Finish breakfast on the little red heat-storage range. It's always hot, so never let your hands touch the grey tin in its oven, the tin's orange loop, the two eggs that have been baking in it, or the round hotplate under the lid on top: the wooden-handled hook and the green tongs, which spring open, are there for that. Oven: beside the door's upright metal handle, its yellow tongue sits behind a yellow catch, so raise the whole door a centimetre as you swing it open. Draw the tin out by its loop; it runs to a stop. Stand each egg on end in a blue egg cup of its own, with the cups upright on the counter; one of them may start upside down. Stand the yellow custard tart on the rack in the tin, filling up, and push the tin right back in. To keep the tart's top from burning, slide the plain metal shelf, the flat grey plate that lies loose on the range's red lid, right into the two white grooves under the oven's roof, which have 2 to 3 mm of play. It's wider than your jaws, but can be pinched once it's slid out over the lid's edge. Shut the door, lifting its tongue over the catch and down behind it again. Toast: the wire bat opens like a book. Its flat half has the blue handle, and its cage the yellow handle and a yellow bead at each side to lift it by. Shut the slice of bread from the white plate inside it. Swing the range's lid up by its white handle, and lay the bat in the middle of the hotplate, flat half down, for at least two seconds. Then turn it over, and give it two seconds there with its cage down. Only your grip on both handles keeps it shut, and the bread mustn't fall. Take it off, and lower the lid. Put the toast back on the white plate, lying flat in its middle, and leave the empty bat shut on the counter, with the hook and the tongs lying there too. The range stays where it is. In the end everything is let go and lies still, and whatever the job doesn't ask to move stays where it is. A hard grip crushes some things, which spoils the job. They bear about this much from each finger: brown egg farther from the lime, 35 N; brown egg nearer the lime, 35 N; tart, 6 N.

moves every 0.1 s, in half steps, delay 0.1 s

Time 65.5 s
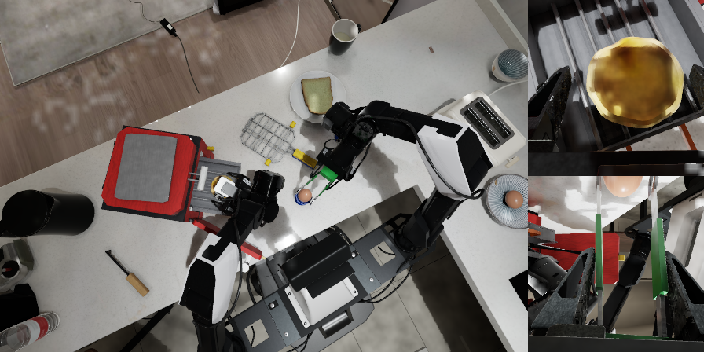C580 R537679277456570444577497437049 L466691275428557539548502587087

R497414505505498503500 L527402490493510468500
R496440511526484510500 L508382477493512452466
R494464519546472517500 L500376468492516442466
R491482516555464520479 L476370461503520439478
R487490511557462521479 L458374460510520439495
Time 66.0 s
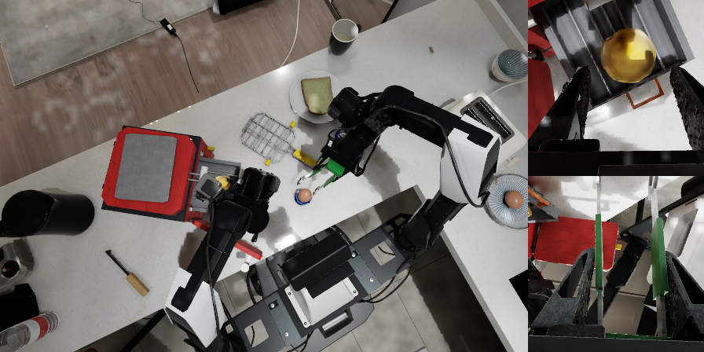C580 R537668281458580456586518452042 L470667269464584540560488579054

R483500502557460526487 L426386481524520454500
R482508495555460525487 L406398506539520467500
R484518488553458524487 L390428527545518489500
R480522486553458524490 L378448536546514508500
R478530483553458524490 L374476539538512522500
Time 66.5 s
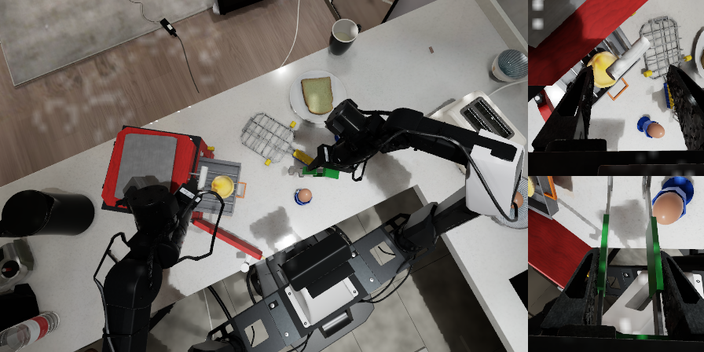C580 R531671282452586483587549502042 L450645272495573569570454554054

R476532482552456525490 L369492536531510530500
R475536483552456523490 L368510533523510532500
R474538485552458523490 L369522528516510532500
R470540488552458523490 L372540526509510528500
R471540490553458521490 L373552524504510525500
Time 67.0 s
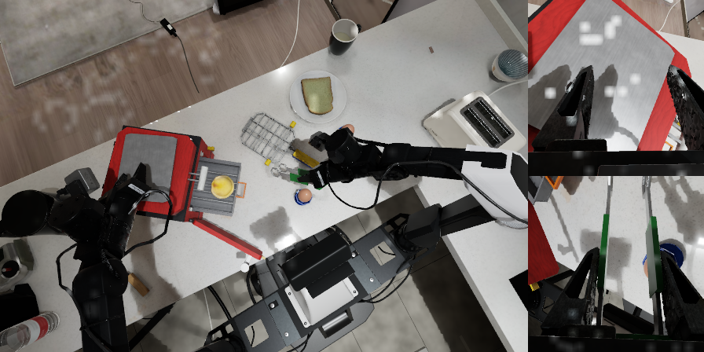C580 R524680281437578502564551558042 L420646281489554583588466533054

R471542495553458521490 L420538514499504513500
R470544497551458520490 L466516503
R470548499552460518490 L500492500
R470546504552460518490 L503488499
R472546509553462516490 L503492502
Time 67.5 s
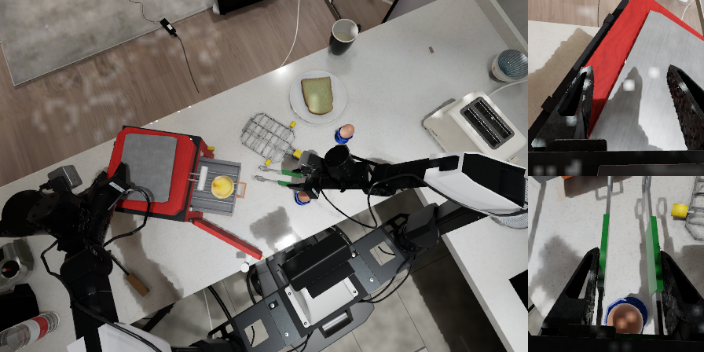C580 R515688281421560510527520594042 L409652283487555583590472533054

R470546515553462516490 L503494502
R482534508527478509490 L502496501
R495522504504496500490
hold
R497496501
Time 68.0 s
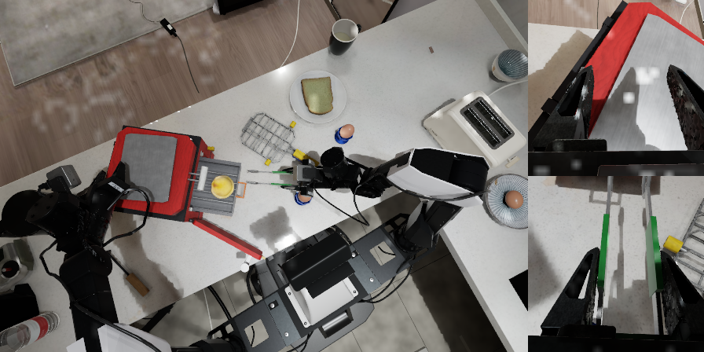C580 R512694282416553509510500599042 L409652283487554583590471533054

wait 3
R479500509500496500490
R461502517
R452504519500496500490
R455504511
R449504508
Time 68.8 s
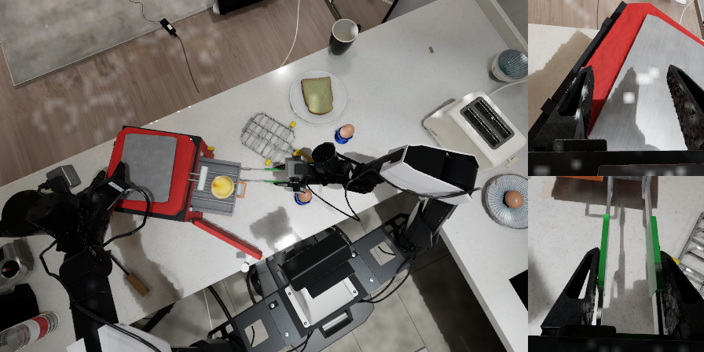C580 R505694285415553507508500600042 L410651283487554583590471532054

R438502508
R432500507
R429500508
R429500508
R427500507
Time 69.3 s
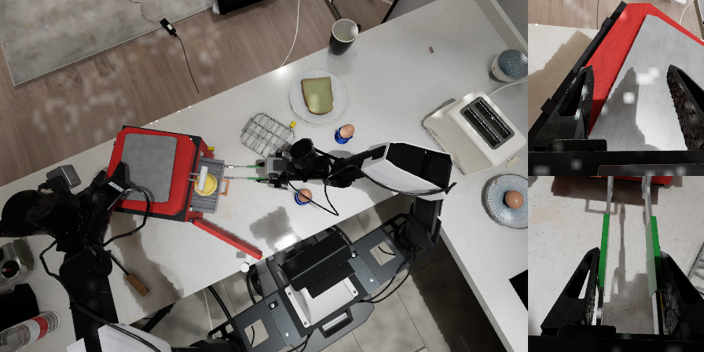C580 R490695288415553506508500600042 L410651283487554583590471532054

R429500508
R432500507
R441500506
R451500504
R462500501
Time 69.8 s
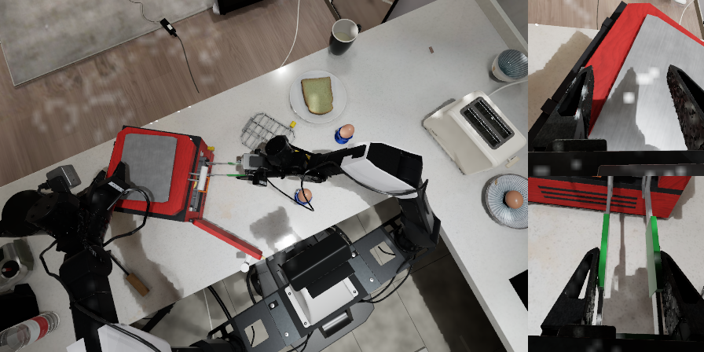C580 R476695290415553506507500600042 L410651283487554583590471532054

R467500502
R479500500
R489500499
R493498496
R493500496
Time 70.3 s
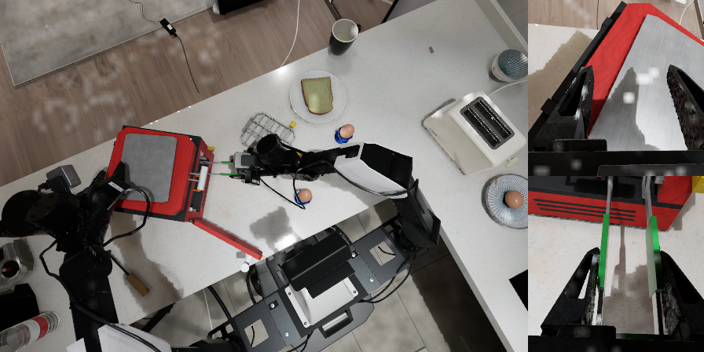C580 R473695290416553506508500600042 L410651283487554583590471532054

R493500496
R493500496
R493500496
R493500496
R493500496
R493500496
R492498498
R493498496
R493500496
R526500492 L506514501
R558500487 L511528501
R570500482506508497490 L512536500
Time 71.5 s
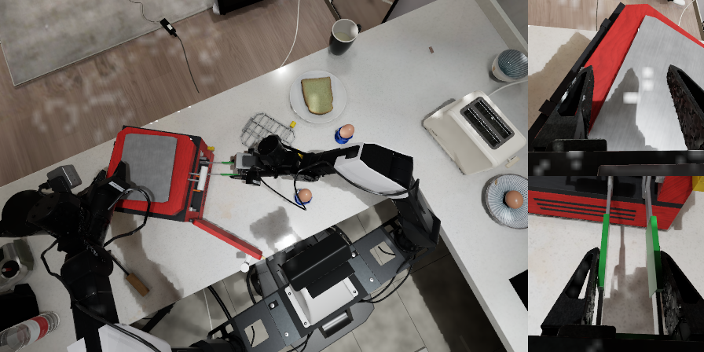C580 R477695289415553506507501600042 L411653283487553584590471532054

R562500485512518495490 L509536501
R538520453501534494490 L504520500
R523544419491544492490 L503510499
R508550410490546497490 L511506501
R503552423493550500490 L520508502
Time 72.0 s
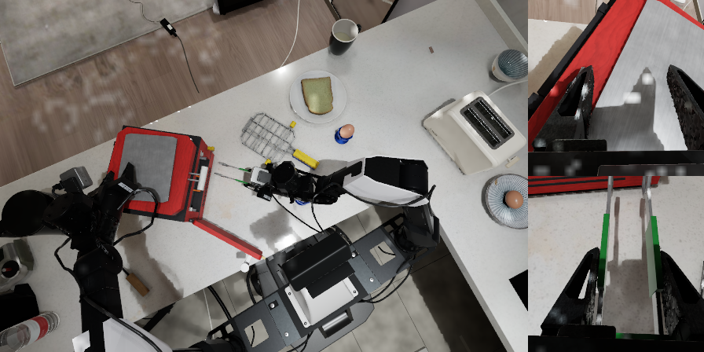C580 R486700280424556535542500591042 L412657284487553584590471532054

R498540451500546504490 L529508505
R497532466507536504490 L534510505
R497534482506520501490 L538508506
R495536488 L543510506
R499536497 L543512506
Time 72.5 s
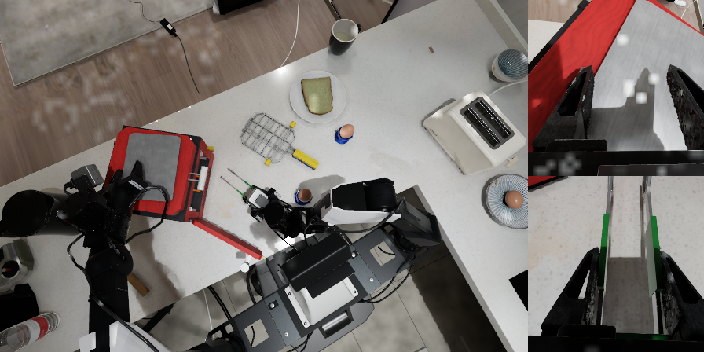C580 R485709273435553555564500577042 L418656285485552584590472533054

R502536501 L543516506
R503538502 L543518506
R503540502 L541518505
R505528503 L541518505
R508520502500498493490 L539518504
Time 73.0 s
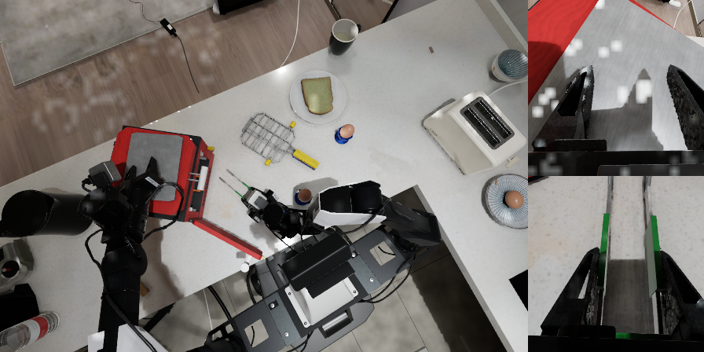C580 R484713273434550556565502576042 L427655287486551585590471532054

R509518501500498493527 L536518502
R509518501500498493527 L531518502
R508512502500500496519 L521518500
R506508501 L512518500
R506506501 L502506497
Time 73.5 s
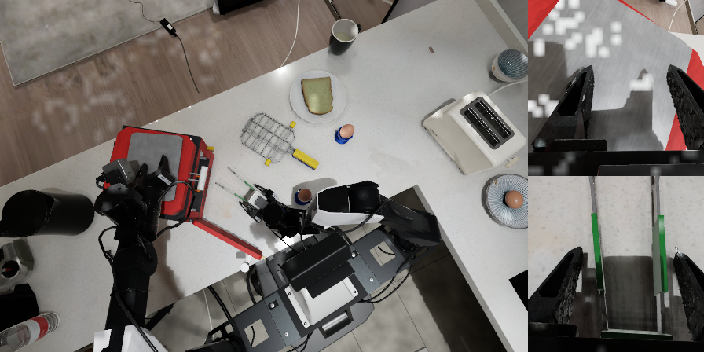C580 R485715273434551555565501576068 L433655288487551585590471531054

R503504499 L499492497
L497482498
L493470500
L496480500
L497494501
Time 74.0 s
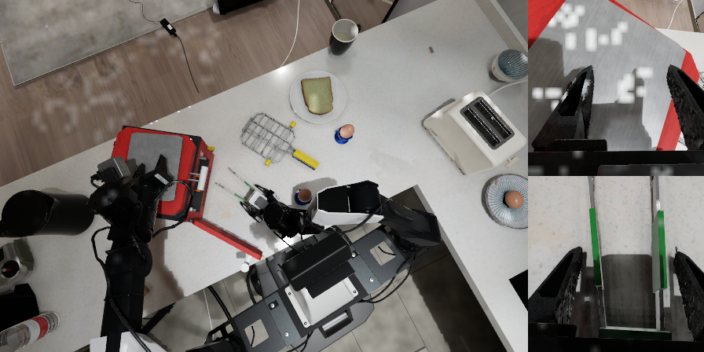C580 R485716273435552555565500576068 L432651287487553584590471532053

L498504499
L498504499
L498504499
L499504502
hold
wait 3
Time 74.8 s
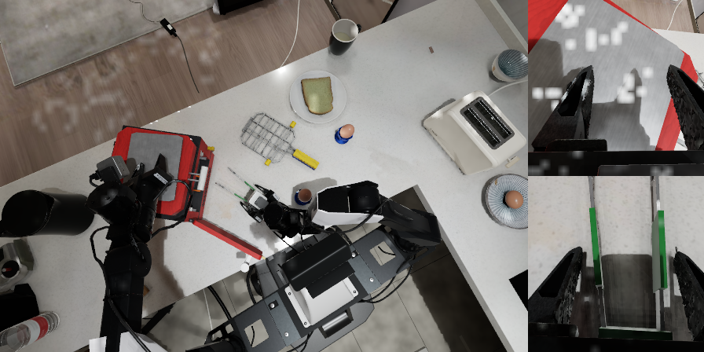C580 R485716273435552555565500576068 L432652287488554583590471532053

hold
L464492495502512508500
L429484492504522516500
L394494481501498503500
L391508472497476489500
L433512480496482491500
L473504491499494497500
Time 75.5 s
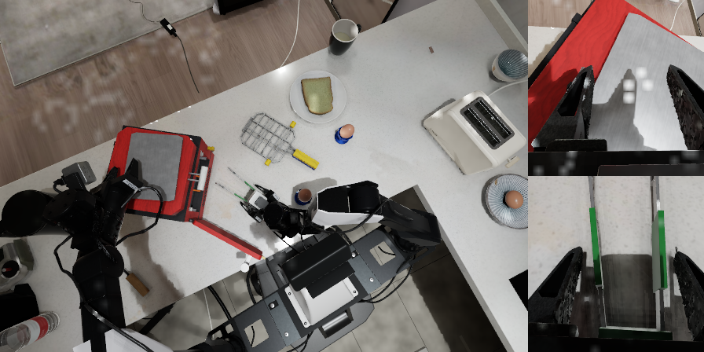C580 R485716273435552555565500576068 L414651283487554583590472532053

hold
hold
hold
L503514502
L505528503
L506538501
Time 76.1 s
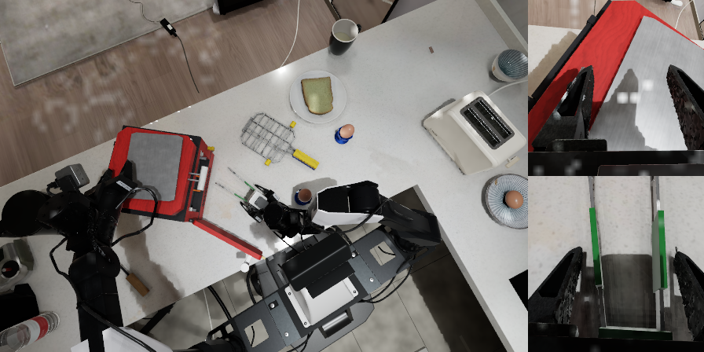C580 R485716273435552555565500576068 L414653284487552584590471532053

L507534500
L504520500
L503510499
L512506500
L522506501
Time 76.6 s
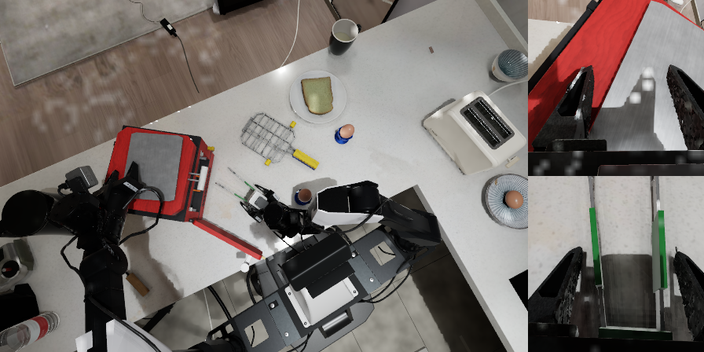C580 R485716273435552555565500576068 L414657284487552584590471532053

L532508504
L535508506
L540508507
L544508507
L547510506
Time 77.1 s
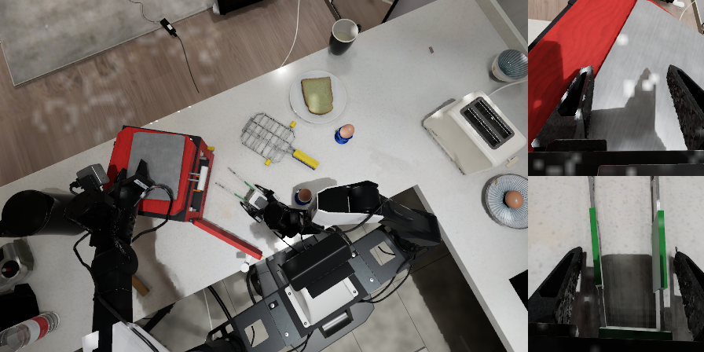C580 R485716273435552555565500576068 L421656286486552584590472533053

L545512505
L545516505
L545516505495502497500
L541516505495502497500
L539516504495504497500
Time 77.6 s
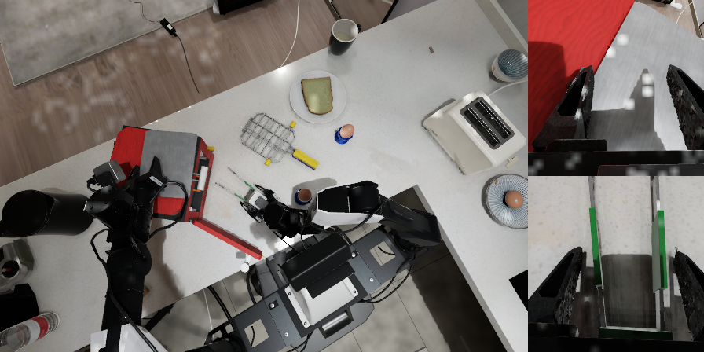C580 R485716273435552555565500576068 L429656287485551585590471533053

L525516501495504497500
L517516498495504497500
L506502497
L505490496
L502478497
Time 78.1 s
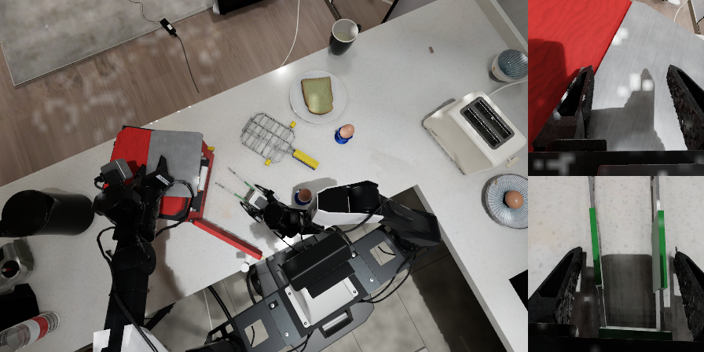C580 R485716273435552555565500576068 L432656287487554583590471533053

L498470499
L499478502
L501490503
hold
hold
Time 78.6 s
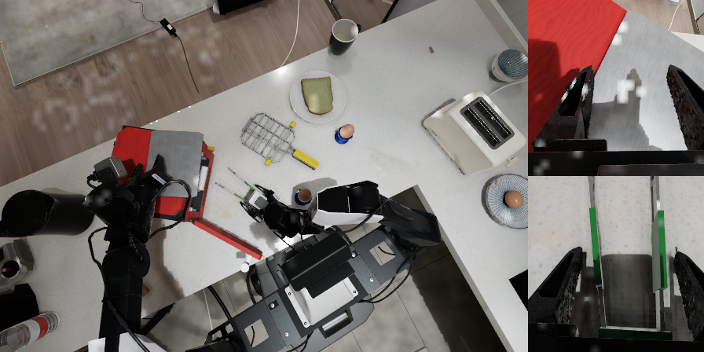C580 R485716273435552555565500576068 L431652287487554583590471532053

hold
R500468500 L530494455503512506484
R500436500501498498500 L558484411506522513484
R485408505516480500500 L576480382506522517491
R469398505532462500500 L580482384507516520500
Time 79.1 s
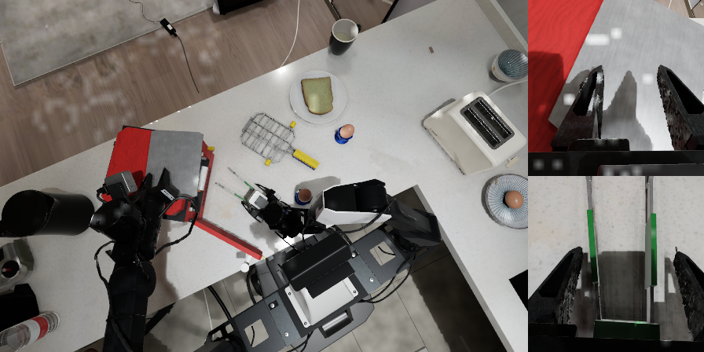C580 R485708273434552554559493580068 L440650274492551586595478522038

R470406515543456502462 L583506386501518519500
R477410524549456503462 L584520385497522517500
R485414538553460507476 L581532387498528515500
R492422542554462510495 L580538389499536513500
R495428545554464510500 L574550390496540511500
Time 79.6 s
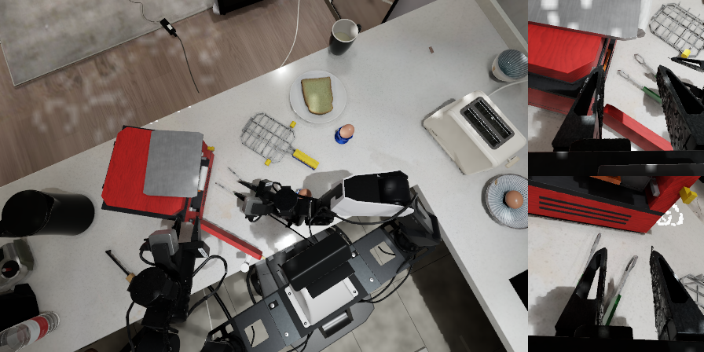C580 R478687277413529540524455586031 L459655248502551586600493502038

R496432548556466511500 L573554392497544510500
R489434547558468512500 L572558394498548508500
R485438547560468511500 L571562393496550507500
R476440542560468511500 L568564394497552505500
R473442542559468510500 L568564394498554503500
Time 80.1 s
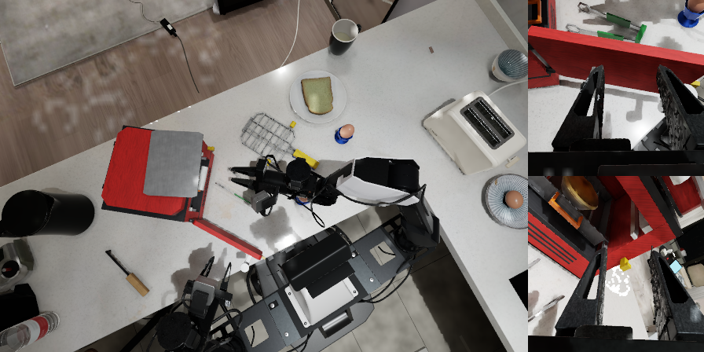C580 R475673285402506517505417556031 L476669223532554578592500462038

R466446536560468509500 L539542432499532502500
R461450533561468507500 L513516473500512500500
R454454524559468506500
R450456522560468504500
R468472516533482503500
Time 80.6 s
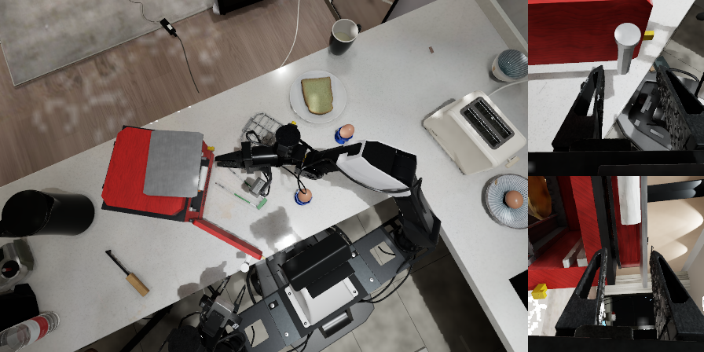C580 R465661289401499486500400504031 L481674214543555571586499449038

R488488514508496502500
hold
R500508500
R500504500
hold
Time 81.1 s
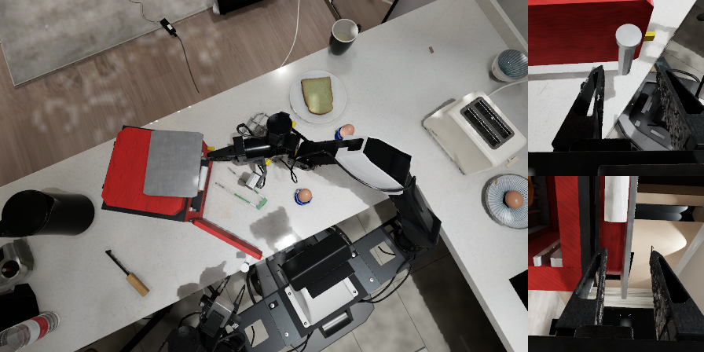C580 R464659291401499484501400500031 L481674214543555572586500449038

hold
R479500500
R459494499
R455494497
R464496491
R471500490
R471500490
